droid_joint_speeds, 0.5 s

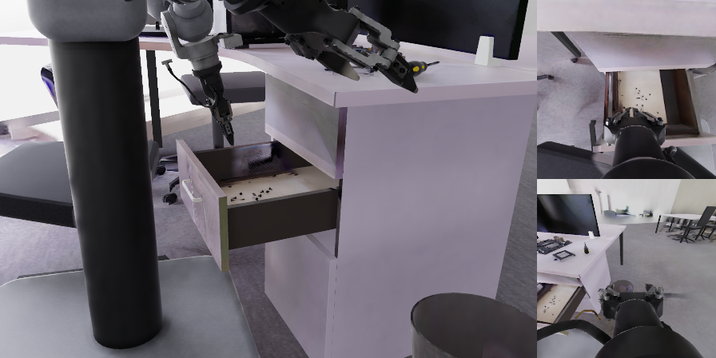R joints -125 68 71 137 30 -25 -25, 300 -329 59, 80 20 -57, 26 -97 2, 88. L joints 74 -25 11 -120 -93 21 -50, 248 277 -189, 28 -1 -96, 8 -100 3, 8. Camera 48 -789 150, 25 90 -37, 97 -26 1

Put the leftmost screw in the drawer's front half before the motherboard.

[0.00, 0.00, 0.00, 0.00, 0.00, 0.00, 0.00, 0.00, 0.20, 1.25, -0.08, -0.51, -0.14, -0.68, 0.64, 0.96]
